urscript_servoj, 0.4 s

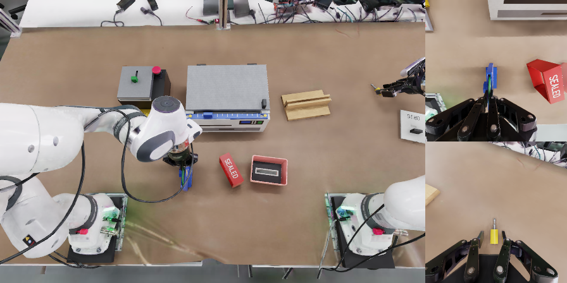R joints -9 29 -19 -123 73 144 -124, 544 -749 33, 41 28 -87, 57 -82 -1, 46. L joints -45 -2 -15 -149 -21 138 -43, 161 166 118, -25 2 -97, -3 -100 -1, 4. Camera -14 35 938, 32 2 -95, 0 -100 -2
servoj([-0.1484, 0.5038, -0.3398, -2.1431, 1.2811, 2.5096, -2.1657]) # right
rq_move(118) # right
servoj([-0.7856, -0.0400, -0.2575, -2.6007, -0.3687, 2.4015, -0.7444]) # left
rq_move(244) # left

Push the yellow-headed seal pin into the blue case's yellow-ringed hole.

servoj([-0.1493, 0.5149, -0.3388, -2.1333, 1.2852, 2.5104, -2.1697]) # right
rq_move(116) # right
rq_move(255) # left
